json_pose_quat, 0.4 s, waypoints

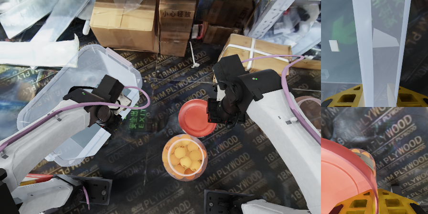R 275 -169 292, -3 -1 -100, 1 -100 1, 2. L 245 195 208, 3 6 -100, -51 -86 -7, 22. Camera 142 0 844, 26 3 -96, 10 -100 0
{"right": {"position": [0.275, -0.169, 0.292], "rotation": [0.006, 1.000, 0.004, -0.017], "gripper": 0.002}, "left": {"position": [0.245, 0.195, 0.208], "rotation": [0.034, -0.964, 0.262, -0.007], "gripper": 0.022}}

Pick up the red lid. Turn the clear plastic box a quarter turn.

{"right": {"position": [0.216, -0.174, 0.315], "rotation": [0.002, 1.000, -0.005, 0.004], "gripper": 0.000}, "left": {"position": [0.271, 0.188, 0.208], "rotation": [0.028, -0.990, 0.135, -0.008], "gripper": 0.000}}
